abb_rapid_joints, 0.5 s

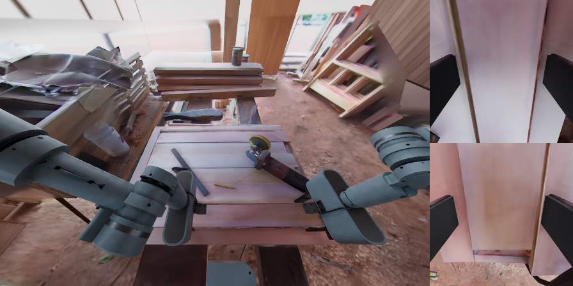R joints 84 68 -50 -120 111 47 -16, 453 -310 128, -1 0 -100, 100 0 -1, 79. L joints -80 91 30 -122 -109 49 -16, 454 84 121, 1 0 -100, -100 1 -1, 79. Base. Camera 376 1 602, 64 0 -77, 0 -100 0
T_ROB_R: MoveAbsJ [83.6,67.8,-49.6,-120.4,111.2,47.3,-16.1], vmax, fine, tool0;
T_ROB_R: g_MoveTo 79.1;
T_ROB_L: MoveAbsJ [-79.9,90.8,29.6,-121.9,-108.9,49.5,-16.0], vmax, fine, tool0;
T_ROB_L: g_MoveTo 78.7;
Set_base [0.0,0.0,0.0];

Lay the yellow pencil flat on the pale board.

T_ROB_R: MoveAbsJ [87.2,66.0,-48.1,-120.7,115.0,50.7,-18.7], vmax, fine, tool0;
T_ROB_R: g_MoveTo 78.1;
T_ROB_L: MoveAbsJ [-81.7,89.3,26.4,-121.8,-112.9,52.8,-14.1], vmax, fine, tool0;
T_ROB_L: g_MoveTo 77.6;
